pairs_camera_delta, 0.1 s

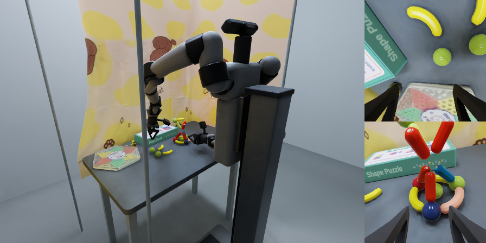R 66 102 1275, -71 -7 70, 71 -7 70, 45. L -192 85 1205, -12 88 45, 28 47 -84, 64. Camera 607, 0 -94 -34

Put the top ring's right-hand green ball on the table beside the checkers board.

R: position x=+1 y=+0 z=+1 rotation rx=+0.7 ry=-0.1 rz=-0.7 grip=-1 | L: position x=-2 y=+3 z=-5 rotation rx=-1.5 ry=-0.8 rz=-0.3 grip=+1
